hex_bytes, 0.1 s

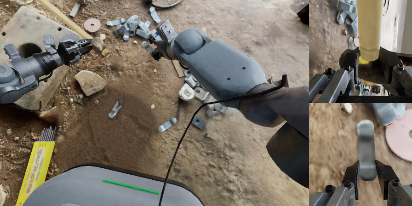R -5 696 363, -36 85 38, 73 0 68, 24. L -224 553 321, 68 40 62, 31 -92 24, 28. Camera 708, 0 98 18, 100 0 0

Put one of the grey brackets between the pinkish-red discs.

7E8808801800800800A4C800800800800800800FFF
